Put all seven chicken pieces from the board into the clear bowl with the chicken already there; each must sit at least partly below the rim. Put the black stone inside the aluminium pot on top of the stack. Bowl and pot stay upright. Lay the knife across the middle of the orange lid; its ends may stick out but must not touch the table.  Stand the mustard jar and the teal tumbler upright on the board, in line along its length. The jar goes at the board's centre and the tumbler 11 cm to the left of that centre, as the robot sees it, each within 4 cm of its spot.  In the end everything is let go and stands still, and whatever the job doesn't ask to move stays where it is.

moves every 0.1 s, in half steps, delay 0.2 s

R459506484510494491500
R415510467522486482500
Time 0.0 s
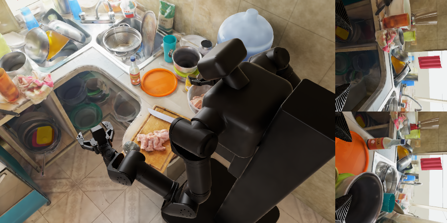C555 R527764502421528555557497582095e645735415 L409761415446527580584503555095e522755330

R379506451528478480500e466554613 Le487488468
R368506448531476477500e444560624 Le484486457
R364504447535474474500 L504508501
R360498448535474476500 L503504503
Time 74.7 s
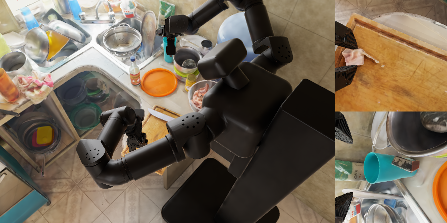C555 R502754562499573568400500498091e573659505 L466800396500600504600500492029e449697333

L521428534508504500472
L544422563516510498490
L573440586521516494490
L586460599525516493490
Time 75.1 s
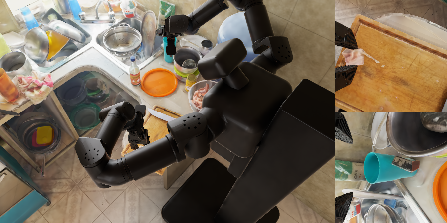C555 R502754562499573568400500498091e573659505 L470790399502600506600498490029e448694333

L599468600525518491490
L598470596525518491490
L602472595525516493490
L603474593523514494490
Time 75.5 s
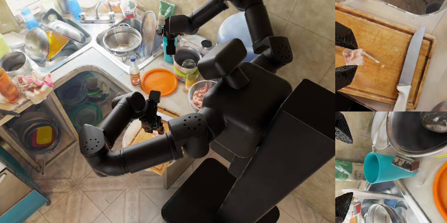C555 R502754562499573568400500498091e573659505 L488783418509597522598495479029e447695343

L610476589519514493490
L608478589519514495490e517548595
L610482587517512495490e528552596
L614484586515508494490
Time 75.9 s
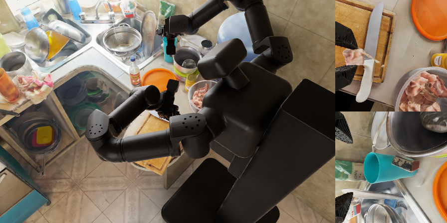C555 R502754562499573568400500498091e573659505 L506779434515593534595496470029e447699356

L615484583515508494490
L612488580514508496490
L611494576512508497490
L611496576514508496490e571540587
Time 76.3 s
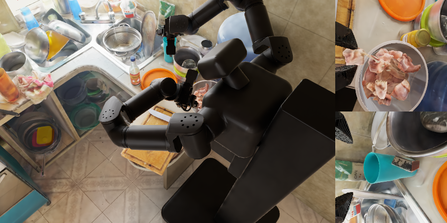C555 R502754562499573568400500498091e573659505 L531775455521587545593497462029e455709379

L586520568512506499490e563546560
L567538559510506497490
L537544540507504496490
L520544522
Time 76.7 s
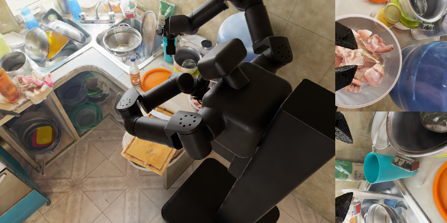C555 R502754562499573568400500498091e573659505 L551777470524582552590500457029e467716395

L506526509
L504508501
hold
hold
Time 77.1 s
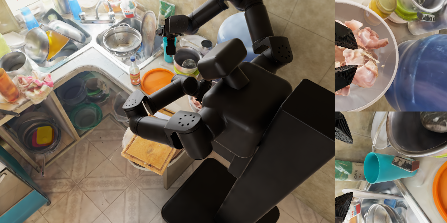C555 R502754562499573568400500498091e573659505 L555784474526581553590500456029e471720397

hold
L500498500502500501540
L500498500502500501540
L497480490500502500540
L492460486500500500540
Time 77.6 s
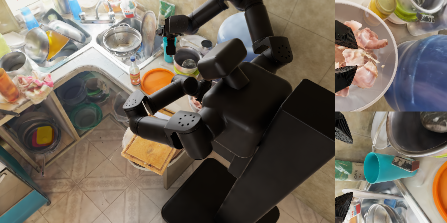C555 R502754562499573568400500498091e573659505 L555784475526580554590501456041e471720396

L471428508508492498531
L455408524512484497520
L431434562519470495509
L419466592525462493500
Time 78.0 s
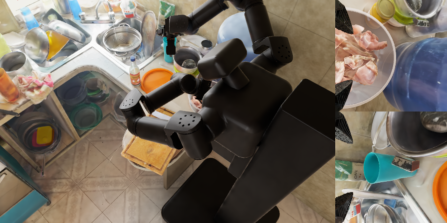C555 R502754562499573568400500498091e573659505 L552775473525580555591500459089e468718395

L412492575519464495500
L414496560517468495500e499540459
L443506544511480495500e507534473
L477516531505490495500
